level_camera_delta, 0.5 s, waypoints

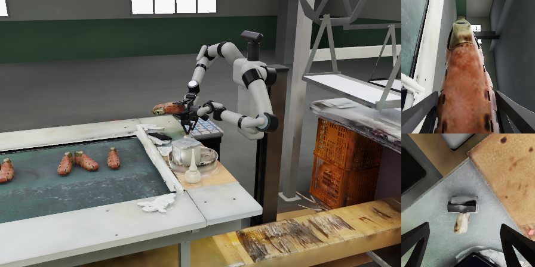R -62 733 2056, -1 100 -1, -32 -1 -95, 75. L -132 556 1891, -94 0 33, 0 -100 -1, 60. Camera 804, 0 34 94, 100 0 0

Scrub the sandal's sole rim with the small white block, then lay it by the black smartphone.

R502545499501499499501 L500500500499500501459
